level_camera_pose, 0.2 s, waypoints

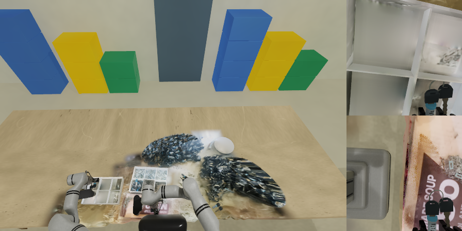R -93 1175 276, 7 100 1, -13 0 99, 25. L -551 1187 458, -10 94 33, -98 -5 -18, 21. Camera 1208, 1 73 68, 100 -1 0
R477794319507600501487500599025 L362797364490594533402495482021

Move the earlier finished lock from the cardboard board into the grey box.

R477791319507600501486500599026 L362794364490594534402496483020
